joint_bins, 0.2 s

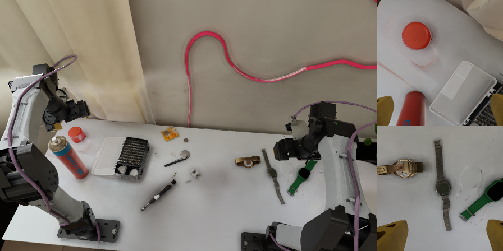R joints -11 79 73 -72 -5 -18, 265 -348 178, 22 4 -98, 13 -99 -1, 70. L joints 19 94 88 -72 2 -12, 322 411 181, 20 2 -98, 50 -86 8, 88. Camera -95 -19 878, 53 2 -85, 8 -100 2

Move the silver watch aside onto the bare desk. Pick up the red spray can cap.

131 138 116 137 131 124 172 132 146 132 132 126 109 236
